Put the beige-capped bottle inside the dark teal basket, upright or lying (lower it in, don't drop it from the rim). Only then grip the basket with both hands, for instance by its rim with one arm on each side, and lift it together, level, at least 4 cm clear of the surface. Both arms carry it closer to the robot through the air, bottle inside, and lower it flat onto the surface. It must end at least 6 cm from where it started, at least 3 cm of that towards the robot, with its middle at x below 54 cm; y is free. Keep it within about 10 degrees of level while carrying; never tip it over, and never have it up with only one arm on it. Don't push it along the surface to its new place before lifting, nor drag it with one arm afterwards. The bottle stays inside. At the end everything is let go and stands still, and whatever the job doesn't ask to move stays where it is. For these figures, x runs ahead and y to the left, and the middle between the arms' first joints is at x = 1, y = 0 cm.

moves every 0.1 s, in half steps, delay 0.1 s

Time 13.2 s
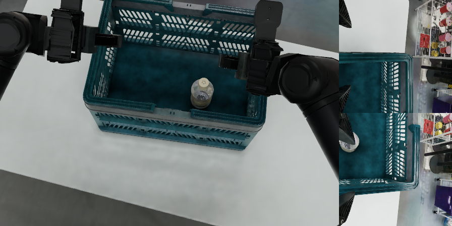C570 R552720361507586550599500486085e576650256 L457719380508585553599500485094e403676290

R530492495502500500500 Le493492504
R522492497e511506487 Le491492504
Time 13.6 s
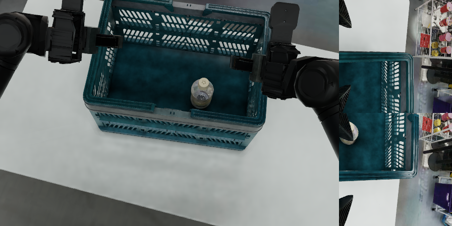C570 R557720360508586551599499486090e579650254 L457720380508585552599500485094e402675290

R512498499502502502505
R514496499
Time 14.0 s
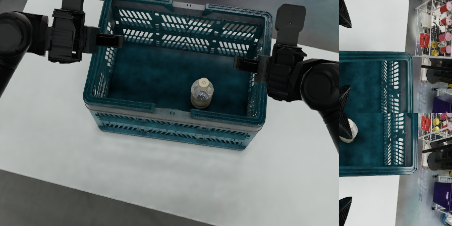C570 R560720360508585552599500485094e580651252 L457719380508585553599500485094e402675290

R512496499
R504498499
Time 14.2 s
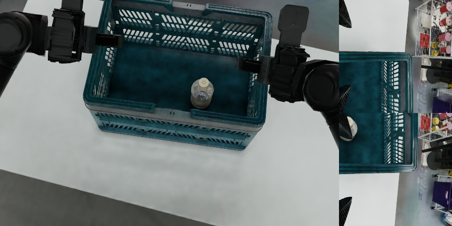C570 R561720360508585552599500485094e580651252 L457719380508585553599500485094e402675290

R498498500
R497496503
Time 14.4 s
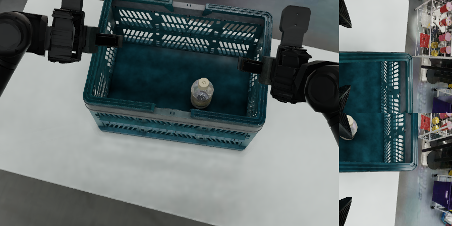C570 R562720359508585552599500485094e581651252 L457719380508585553599500485094e402675290

R498496502
R498496502
R497496503
R497496503
R498496502
R498496502
R497496503
R497496503
R498496502
R498496502
R497510507502500502492 L500516502500498500492
R498526511502498502492 L501530506500498500492
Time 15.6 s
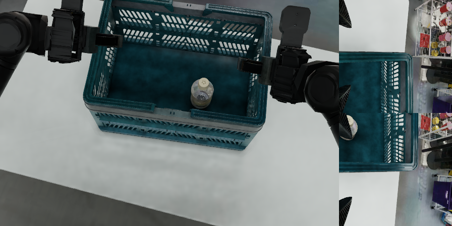C570 R562720360508584553599500485093e581651252 L457720381508584553599500485093e402675290

R498540509500498500474 L502546502498498500474
R497538507500500500477 L504544501498498500477
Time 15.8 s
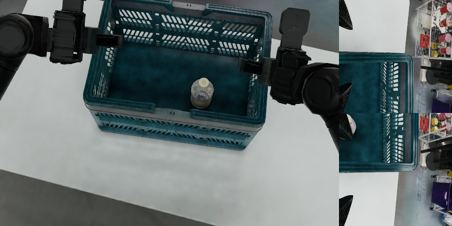C570 R562724361508584553599500486084e580652252 L457724382508584553599500486084e403676289

R497532505500500500483 L502540500498500500484
R497526505500500500493 L502532500498500500494
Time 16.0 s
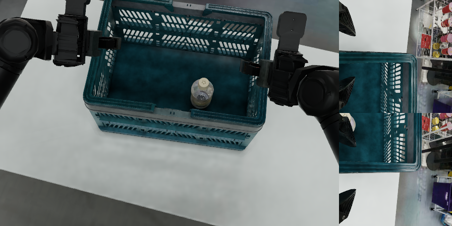C570 R562728362508584553599500486068e579653253 L457728382508585553599499486068e403676289

R495520505 L502526500
R497516503500500502489 L504520499500500500488
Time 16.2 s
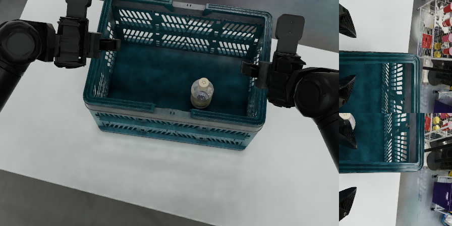C570 R562730362508584553599500486067e578654253 L457730382507585552599500487068e403677289

R498514502500500500489 L502518498500500500488
R498514502500500500491 L502518498500500500491
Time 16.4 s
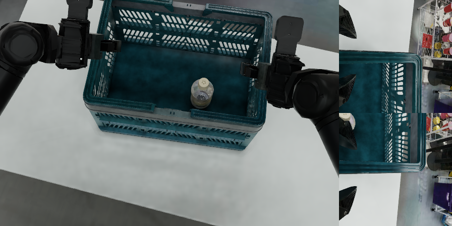C570 R562731362508584553599500486063e578655253 L458731382508585552599499487062e403677289

R495514503 L500518500
R497514503 L500518498
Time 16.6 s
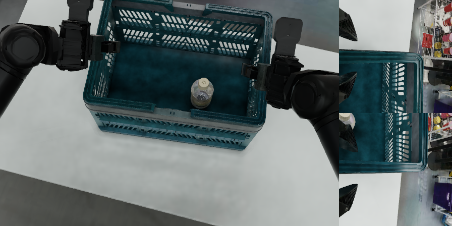C570 R562733362507584553599500486057e577655253 L458733382508585553599499487057e403678288

R497508503 L500514498
R497502503500500500460 L500508498498500502460
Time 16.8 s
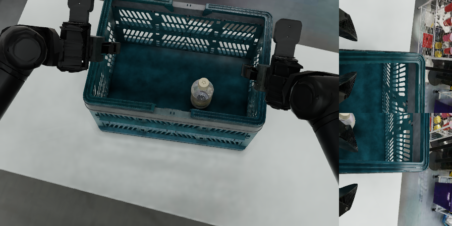C570 R562734362507584553599500486057e577656253 L458734382508585552599499487057e403678288

R497498503500500500460 L500504498498500502460
R497498503500500500460 L504500499500502500460
